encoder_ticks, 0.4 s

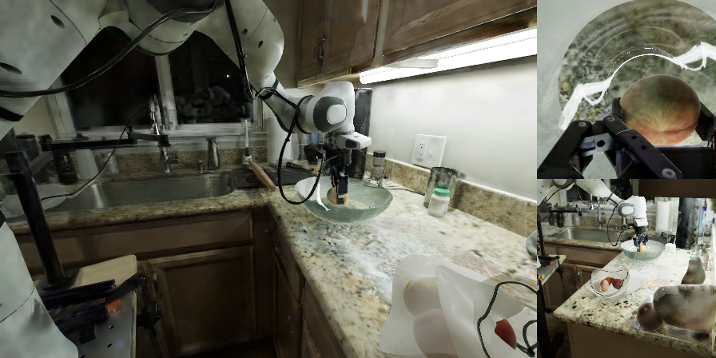R joints 17 41 -11 -87 7 132 40, 726 106 71, 8 -3 -100, 57 82 2, 66. Camera 208 -344 350, 47 82 -31, 87 -50 -1
2246,2513,1928,1063,2122,3553,2503,66

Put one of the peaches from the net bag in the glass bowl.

2233,2578,1938,1099,2143,3599,2506,65
